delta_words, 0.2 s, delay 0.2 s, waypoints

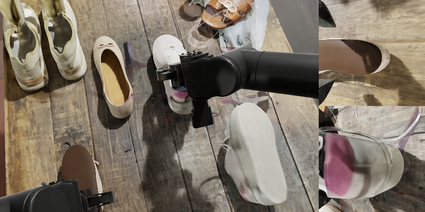R 45 893 498, -12 83 54, -97 2 -24, 80. L -171 894 141, -3 98 20, -97 2 -23, 94. Camera 964, 0 92 40, 100 0 0

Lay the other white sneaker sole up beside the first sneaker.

R left 15 up 69 near 32 tipnear 5 cw 4 tipleft 18 close 42 L right 16 up 83 away 11 tipaway 4 ccw 5 tipright 15 close 1
